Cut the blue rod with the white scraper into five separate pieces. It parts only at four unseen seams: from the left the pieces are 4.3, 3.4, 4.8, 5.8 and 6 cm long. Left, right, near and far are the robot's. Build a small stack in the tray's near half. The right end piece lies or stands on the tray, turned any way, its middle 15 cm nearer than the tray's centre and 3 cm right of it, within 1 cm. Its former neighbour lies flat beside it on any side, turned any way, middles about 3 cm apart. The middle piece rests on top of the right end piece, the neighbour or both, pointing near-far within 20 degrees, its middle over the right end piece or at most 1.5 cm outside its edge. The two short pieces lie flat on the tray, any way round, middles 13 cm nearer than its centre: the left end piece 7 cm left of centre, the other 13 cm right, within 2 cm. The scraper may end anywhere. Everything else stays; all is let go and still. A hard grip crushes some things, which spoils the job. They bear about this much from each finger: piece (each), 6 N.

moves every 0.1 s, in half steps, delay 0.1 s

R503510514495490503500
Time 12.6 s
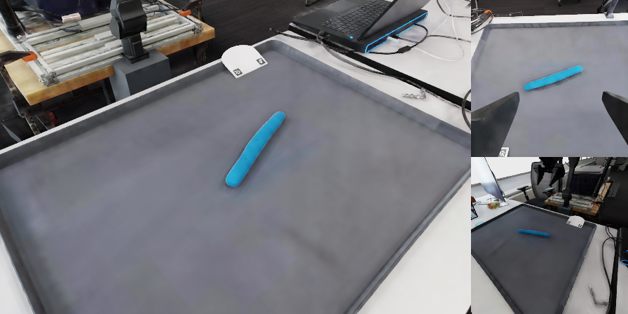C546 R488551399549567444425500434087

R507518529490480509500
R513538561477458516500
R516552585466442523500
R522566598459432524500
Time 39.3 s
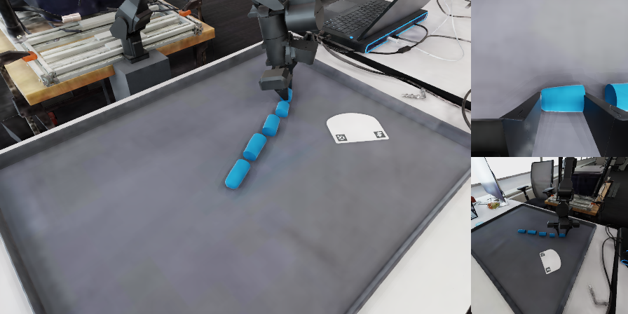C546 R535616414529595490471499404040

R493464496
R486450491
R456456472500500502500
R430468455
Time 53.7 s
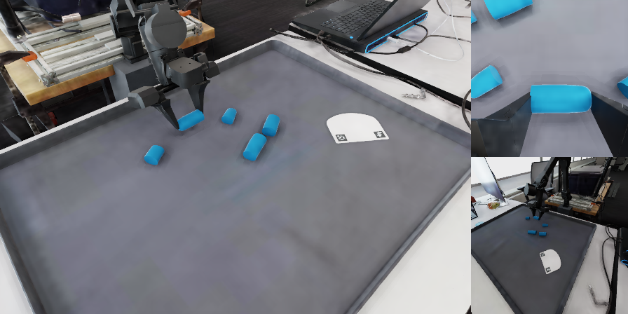C546 R477610379529590468426500433057

hold
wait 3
R500506500
R500514500
R500526500
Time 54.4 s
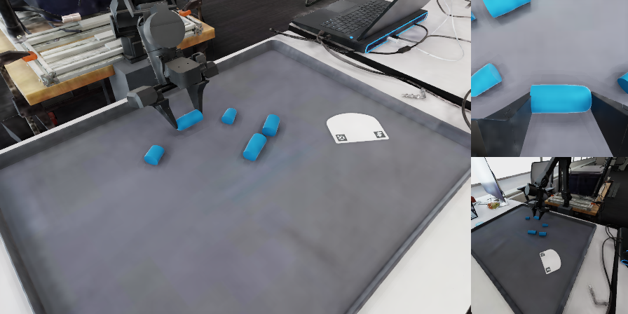C546 R477611380529590467425500433057

R502530500
R502524500500500502518
R500516502500500502518
R498506500498500500507
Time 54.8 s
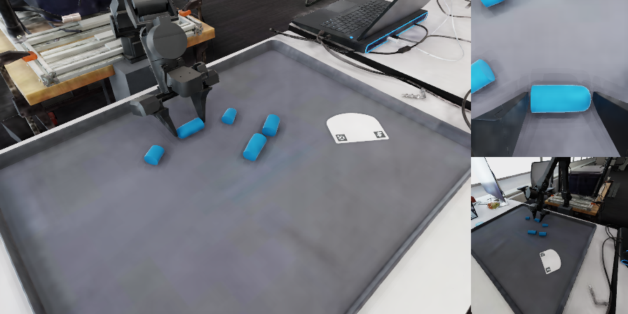C546 R477615380529590468426500433072

hold
hold
hold
hold
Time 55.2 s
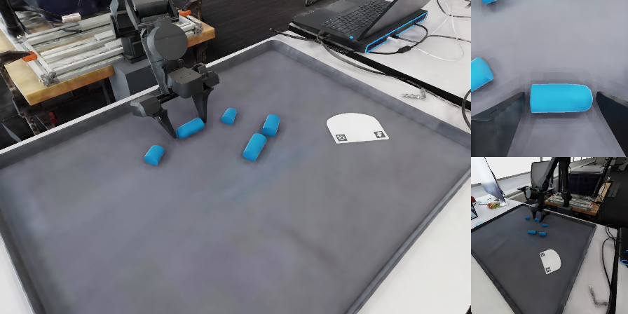C546 R477615380528590467426499433075

R502490500
R500482500
R504462499
R506450499502498501500
R532450486503488503500
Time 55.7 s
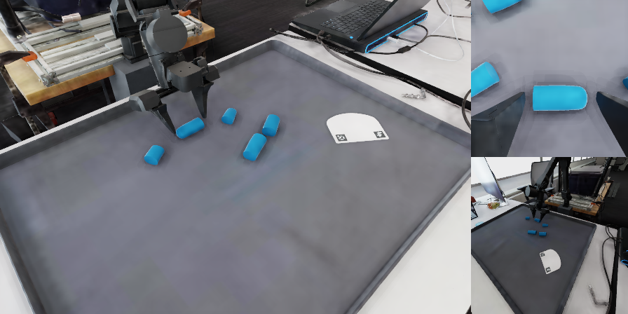C546 R477610380528590468426499433075

R558458476503480505500
R591476466506470509500
R609490459507464511500
R613504456507464513500
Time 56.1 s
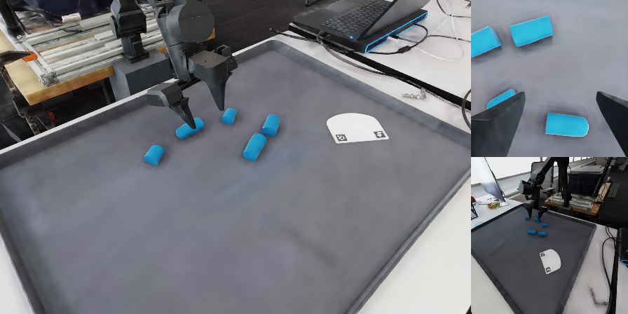C546 R494604373529593477440499420075

R609510459507464511500
R581510470506474507500
R553512481503482505500
R523508492501492504500
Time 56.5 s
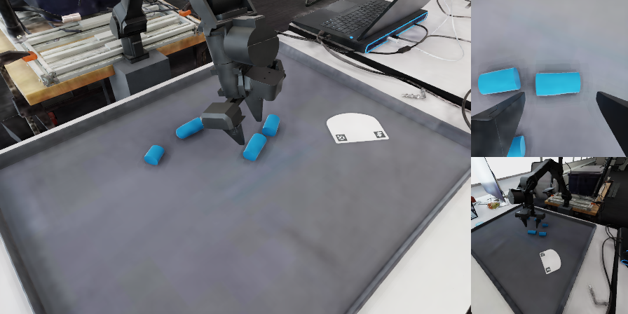C546 R511606367527595486456499410075

R508502498
hold
hold
hold
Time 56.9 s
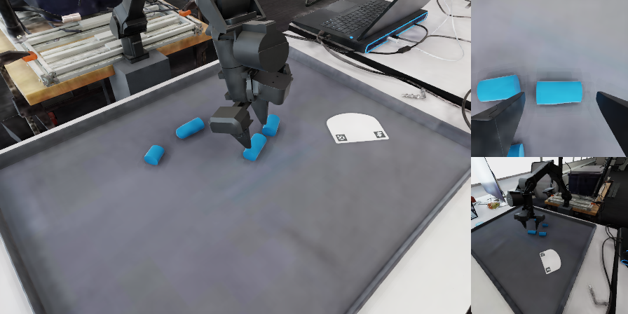C546 R512607366527595487458499409075

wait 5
R500506500
R499514496
R499528496
R499536496
R500536498
R500530500
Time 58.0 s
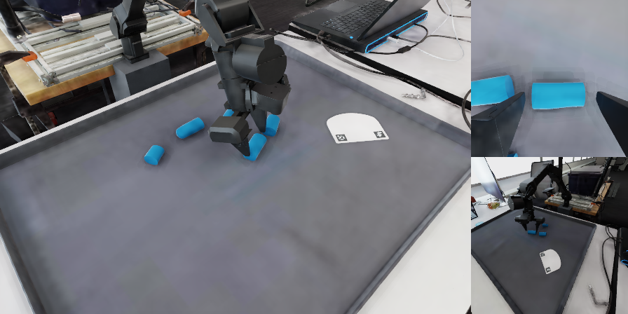C546 R512612365526596487457499410075

R500520502501500498479
R500510502501500498479
R500504502502500500493
hold
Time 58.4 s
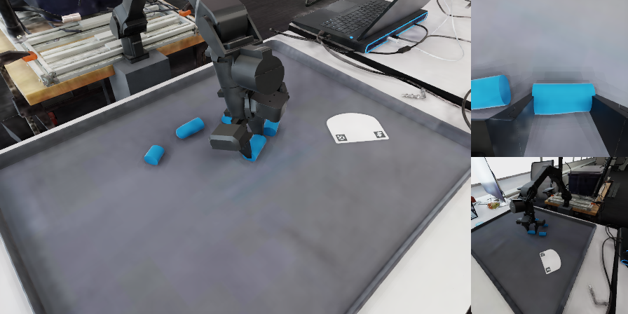C546 R512616366527595487458500409052

hold
hold
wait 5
R500492500
R500484498
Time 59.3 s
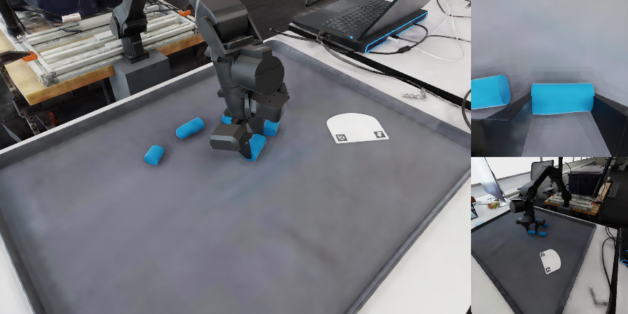C546 R512616366527595487458500409054

R497470503
R493456504500502500500
R470454513500510500500
R446462523500516500500
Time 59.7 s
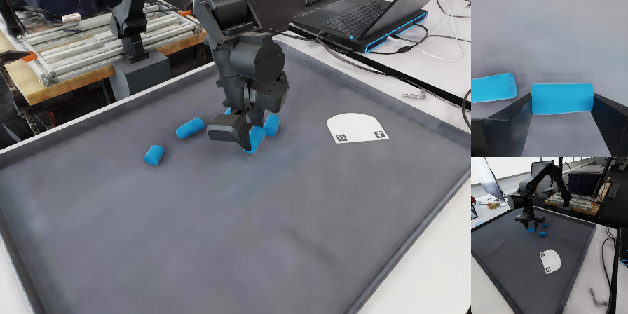C546 R510608367527595487456500410054

R419482538500522500500
R404494546500526500500
R397504550500530500500
R395510552502530500500
